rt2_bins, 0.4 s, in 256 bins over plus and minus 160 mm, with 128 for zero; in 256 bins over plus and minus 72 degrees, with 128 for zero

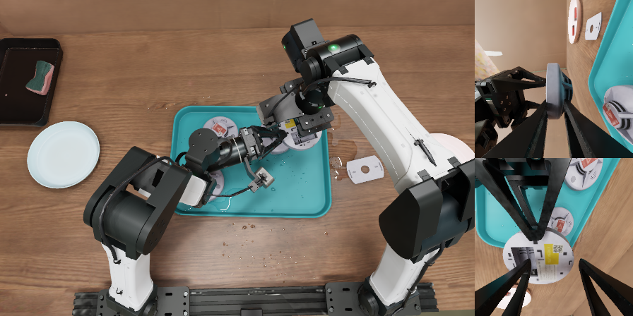R 379 -100 161, 12 3 -99, 94 32 12, 69. L 345 -61 138, 31 -95 -1, 11 5 -99, 23. Camera 63 35 809, 33 0 -94, -3 -100 -1

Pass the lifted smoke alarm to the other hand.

0 126 108 149 127 129 118 63 128 127 128 128 128 128 255
